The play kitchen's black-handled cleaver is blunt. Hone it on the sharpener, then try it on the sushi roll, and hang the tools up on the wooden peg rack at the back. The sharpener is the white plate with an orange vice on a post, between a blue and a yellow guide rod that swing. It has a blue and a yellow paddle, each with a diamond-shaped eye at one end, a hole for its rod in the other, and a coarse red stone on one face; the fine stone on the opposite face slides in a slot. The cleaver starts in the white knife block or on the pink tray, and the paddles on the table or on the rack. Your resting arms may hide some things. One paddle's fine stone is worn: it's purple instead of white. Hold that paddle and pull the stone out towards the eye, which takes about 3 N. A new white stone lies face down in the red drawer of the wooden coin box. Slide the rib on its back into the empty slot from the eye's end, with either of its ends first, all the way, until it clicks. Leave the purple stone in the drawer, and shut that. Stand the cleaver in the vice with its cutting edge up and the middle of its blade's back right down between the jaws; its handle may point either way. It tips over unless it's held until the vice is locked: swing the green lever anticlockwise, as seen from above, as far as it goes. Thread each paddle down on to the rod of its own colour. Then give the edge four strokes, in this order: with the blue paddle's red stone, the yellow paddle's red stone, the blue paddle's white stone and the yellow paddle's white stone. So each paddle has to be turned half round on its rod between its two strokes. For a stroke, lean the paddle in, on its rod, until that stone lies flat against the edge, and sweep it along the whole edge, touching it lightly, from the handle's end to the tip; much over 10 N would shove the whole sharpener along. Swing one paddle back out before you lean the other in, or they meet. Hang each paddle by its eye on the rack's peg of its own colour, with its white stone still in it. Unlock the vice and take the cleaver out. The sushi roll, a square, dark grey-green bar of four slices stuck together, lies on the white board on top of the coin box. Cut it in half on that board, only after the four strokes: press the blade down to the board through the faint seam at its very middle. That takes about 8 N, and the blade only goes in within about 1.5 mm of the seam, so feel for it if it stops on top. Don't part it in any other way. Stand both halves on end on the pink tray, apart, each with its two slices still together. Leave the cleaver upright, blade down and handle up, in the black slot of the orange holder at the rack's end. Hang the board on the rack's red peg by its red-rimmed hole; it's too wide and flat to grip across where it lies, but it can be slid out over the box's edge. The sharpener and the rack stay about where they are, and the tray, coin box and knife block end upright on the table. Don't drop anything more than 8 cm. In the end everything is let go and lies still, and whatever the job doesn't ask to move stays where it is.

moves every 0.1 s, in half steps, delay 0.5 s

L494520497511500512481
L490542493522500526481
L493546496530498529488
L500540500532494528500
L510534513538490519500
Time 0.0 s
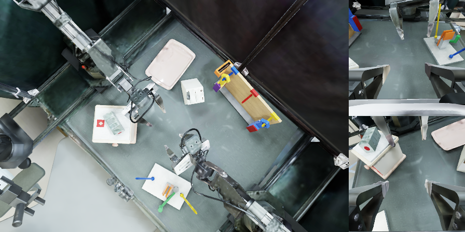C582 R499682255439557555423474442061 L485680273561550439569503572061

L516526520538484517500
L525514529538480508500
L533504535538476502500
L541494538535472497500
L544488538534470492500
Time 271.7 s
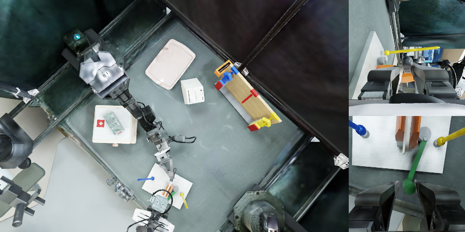C582 R486711187520595523409509540025 L498697217543504410502600505012

R501500499500496500509
R506500494499492499509
R505482487499492499506
R502462479497494497500
R498446474
R494434473
R496452473 L500474500
R499468473499494501500 L500446500
R502480476499494501500 L510428502503494494490
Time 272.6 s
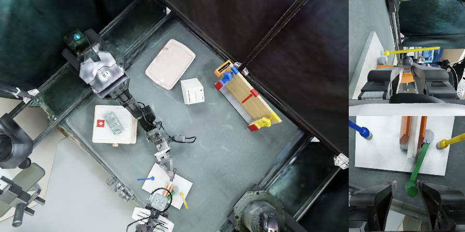C582 R486711189519595524408509539033 L498697217543504410502600505012

R502484476499494501500 L518422508509490489490
R502484479499494501500 L534438515520484484490
R503486477499494501500 L542452521527480479490
R502490482 L546458525533480480490
R504496490 L546456528536480480490
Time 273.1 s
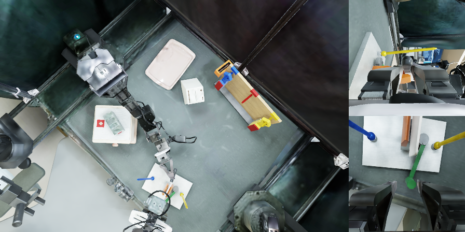C582 R485704188520595524409509540033 L499692217544504410502600506012

R506500497 L540450531537482481490
L536446532539484485490
R504502499 L522444532540492490490
L508442531540498493490
L488438525540510495490
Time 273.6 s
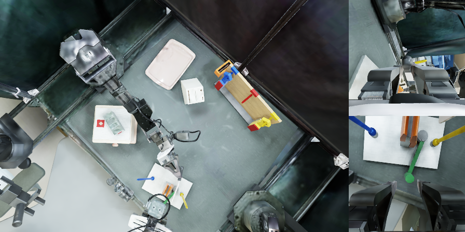C582 R484702185518595524408508538033 L506684221556515418513596526012

L475432523537516498490
L457430516531526498490
L446430510526530498490
L460446505514522500490
L456446500510526499490
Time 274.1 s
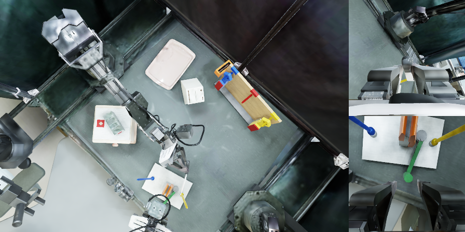C582 R485702185519595523408509537033 L511676227564534431520580557012

L445446497511530497490
L453450500509526497490
L448450500509526495490
L441448501510530493490
L446454499509528492490
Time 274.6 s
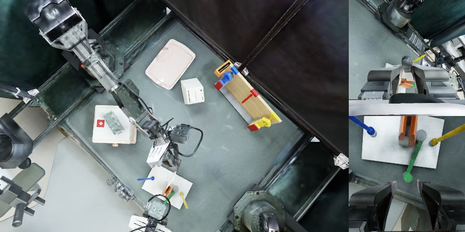C582 R485702185519595523408509537033 L500665230550550429534564569012

L436456503512530492490
L433458508516530491490
L445464508513526490490
L453472514516520488490
L463478519519516488490
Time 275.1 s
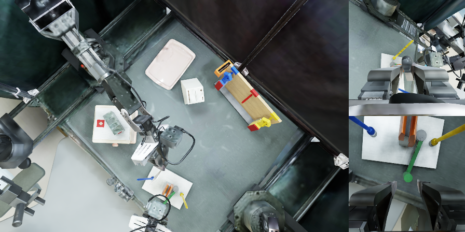C582 R485702185519595523408509537033 L489657231536555425549557566012

L464480520517512489490
L471482516514510489490
L483486517513504490490
L491490517513500490490
L498490516510498490490
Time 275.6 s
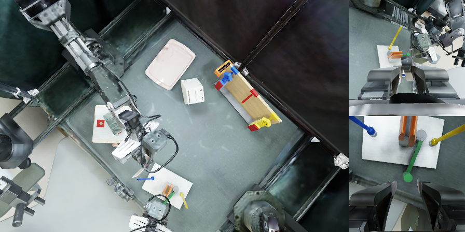C582 R485702185519595523408509537033 L478652235527563427563545563012

L498490513509498489490
L498490513509498489490
L498492516510498490490
L498494510507498493490
L498496504504500496490
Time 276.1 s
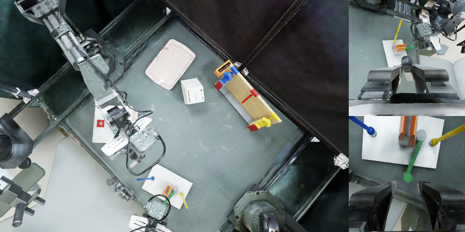C582 R485702185519595523408509537033 L474651239530569434567534565012

L500496500
L500496497
L499496496
L499496496
L500496497
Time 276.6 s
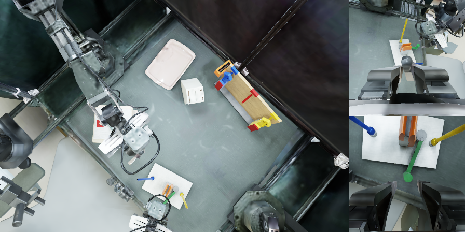C582 R485702185519595523408509537033 L474651242534570438568527568012

L500496497
hold
hold
hold
L509496516509492489490
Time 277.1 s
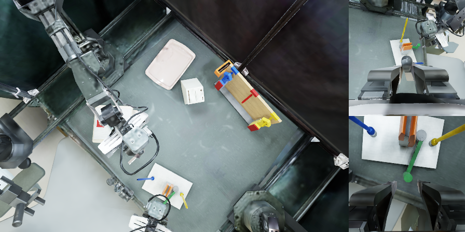C582 R485702185519595523408509537033 L474651242535570438569526568012

L518492533516484476490
L520484542519482465490
L520478544518484458490
L514482544518488455490
L510484543518490452490
